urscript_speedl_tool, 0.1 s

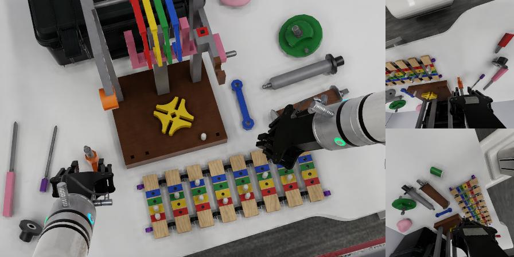R 109 738 243, -48 87 15, -26 2 -97, 7. L -160 769 210, -6 77 64, -100 0 -8, 35. Camera 822, 0 94 34, 100 0 0

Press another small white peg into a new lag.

speedl(in_tool([0.047, 0.007, -0.039, 0.00, 0.00, 0.00]), a=5) # right
rq_move(255) # right
speedl(in_tool([0.000, 0.000, 0.000, 0.00, 0.00, 0.00]), a=5) # left
rq_move(105) # left
